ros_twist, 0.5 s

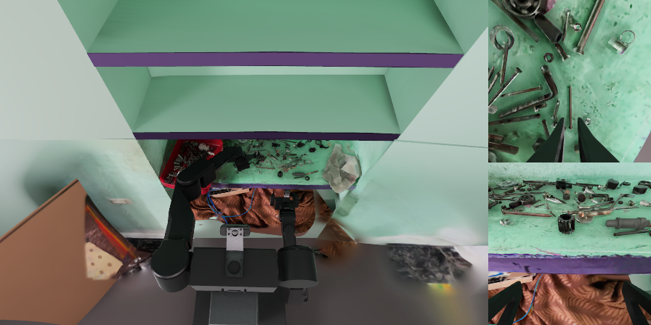R 444 -230 12, 94 1 -34, 1 -100 0, 99. L 597 -19 25, 16 -17 -97, -95 -31 -10, 13. Camera -166 -35 1258, 54 1 -84, 1 -100 0

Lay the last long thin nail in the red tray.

right_twist: {linear: {x: 0.000, y: 0.000, z: 0.000}, angular: {x: 0.00, y: 0.00, z: 0.00}}
right_gripper: {position: 0.100}
left_twist: {linear: {x: 0.003, y: -0.001, z: -0.016}, angular: {x: 0.00, y: 0.00, z: 0.00}}
left_gripper: {position: 0.014}
